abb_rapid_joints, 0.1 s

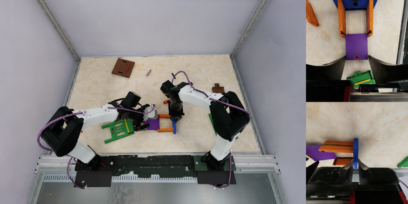R joints 37 103 68 -54 1 36, 224 -117 46, 0 0 -100, 0 -100 0, 13. L joints -40 91 45 -14 30 43, 216 45 37, 1 -66 -75, -100 0 -1, 77. Camera -108 -19 862, 48 3 -88, 0 -100 -3
T_ROB_R: MoveAbsJ [36.5,103.2,68.4,-54.2,1.1,36.1], vmax, fine, tool0;
T_ROB_R: g_MoveTo 12.6;
T_ROB_L: MoveAbsJ [-39.8,91.5,45.1,-14.4,29.6,43.2], vmax, fine, tool0;
T_ROB_L: g_MoveTo 77.2;

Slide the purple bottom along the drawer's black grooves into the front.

T_ROB_R: MoveAbsJ [36.5,103.2,68.4,-54.1,1.1,36.2], vmax, fine, tool0;
T_ROB_R: g_MoveTo 1.4;
T_ROB_L: MoveAbsJ [-37.7,89.9,43.4,-15.3,30.5,45.4], vmax, fine, tool0;
T_ROB_L: g_MoveTo 65.3;
